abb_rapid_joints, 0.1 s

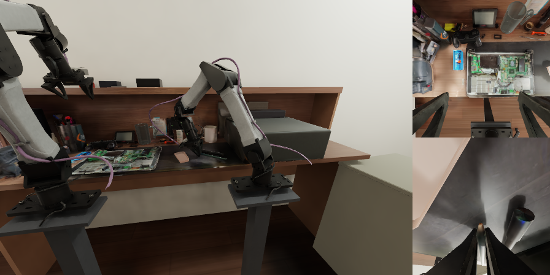R joints 40 123 83 -62 14 -16, 288 -124 19, 1 -32 -95, 84 -51 18, 9. L joints 13 73 91 -80 6 11, 269 352 310, 48 0 -88, 0 -100 0, 90. Camera -395 -64 338, 94 -13 -32, -14 -99 0
T_ROB_R: MoveAbsJ [39.7,122.6,82.8,-62.1,14.2,-16.5], vmax, fine, tool0;
T_ROB_R: g_MoveTo 9.0;
T_ROB_L: MoveAbsJ [12.6,73.1,90.7,-79.6,6.1,11.1], vmax, fine, tool0;
T_ROB_L: g_MoveTo 89.6;

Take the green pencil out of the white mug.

T_ROB_R: MoveAbsJ [39.9,122.6,82.2,-63.4,14.2,-16.7], vmax, fine, tool0;
T_ROB_R: g_MoveTo 20.0;
